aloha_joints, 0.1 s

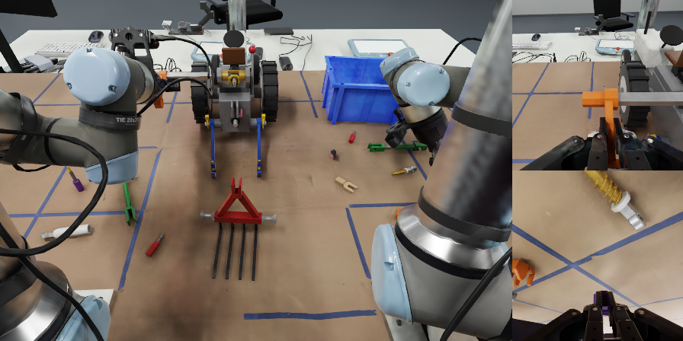R joints 74 -74 127 -123 -129 -62, 352 -512 57, -44 -52 -73, 79 -61 -4, 10. L joints -99 -100 -141 31 97 -4, 519 189 213, 86 -1 -51, -1 -100 0, 11. Camera -127 -1 562, 71 -5 -70, -5 -100 1
[-1.726, -1.754, -2.467, 0.534, 1.701, -0.065, 0.12, 1.297, -1.291, 2.209, -2.149, -2.253, -1.080, 0.11]

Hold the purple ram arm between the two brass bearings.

[-1.726, -1.754, -2.467, 0.534, 1.701, -0.065, 0.00, 1.367, -1.424, 2.116, -1.953, -2.011, -1.166, 0.00]
